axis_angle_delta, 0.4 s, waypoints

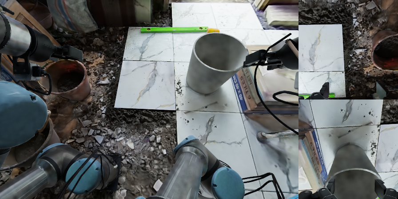R 373 -327 425, 46 0 -89, 5 100 3, 74. L 374 317 431, 49 -1 -87, 0 100 -1, 87. Camera 68 9 770, 43 5 -90, 6 -100 -2

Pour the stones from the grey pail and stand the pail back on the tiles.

right position: 3.5 -2.2 -2.7; rotation: 0.34 0.43 -0.84 21.9; gripper: 4.8
